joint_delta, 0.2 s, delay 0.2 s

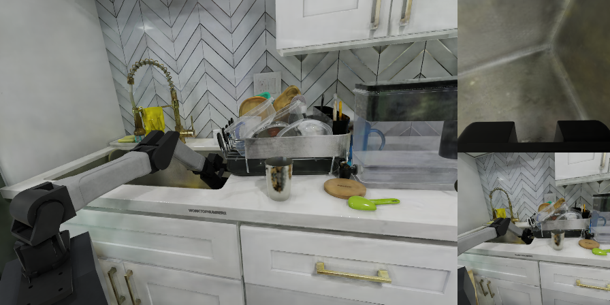R joints 27 179 138 -13 11 4, 559 247 14, 59 9 -80, 30 -95 12, 9. Camera 99 -477 543, 54 78 -32, 80 -59 -8

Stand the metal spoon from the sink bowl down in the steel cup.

R569300236576578508491
